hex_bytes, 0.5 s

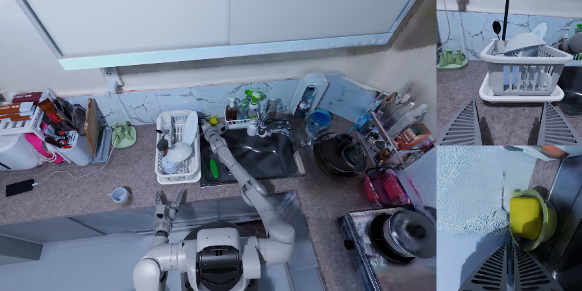R -113 1220 938, -33 44 84, 27 89 -36, 9. L -268 1170 425, -2 34 94, 100 -2 3, 119. Camera 1462, -1 85 52, 100 1 0

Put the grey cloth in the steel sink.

8767127487E9817444FFF800800800800800800039
